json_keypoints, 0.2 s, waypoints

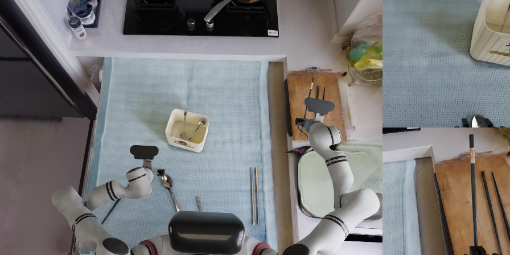R 530 -402 171, 51 -10 -86, -17 -98 1, 4. L 322 194 116, 31 -2 -95, -5 -100 0, 25. Camera 37 22 1385, 35 2 -94, 3 -100 -1
{"right": {"points": [469.4, -389.5, 273.8, 532.4, -389.9, 171.0, 528.2, -413.3, 171.3]}, "left": {"points": [285.0, 196.1, 230.1, 320.6, 171.4, 115.9, 322.9, 216.2, 115.8]}}

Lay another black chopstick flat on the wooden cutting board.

{"right": {"points": [488.2, -404.8, 246.6, 552.6, -406.7, 144.9, 548.9, -426.4, 144.9]}, "left": {"points": [262.9, 166.7, 215.1, 292.8, 148.1, 98.8, 288.7, 187.2, 98.1]}}
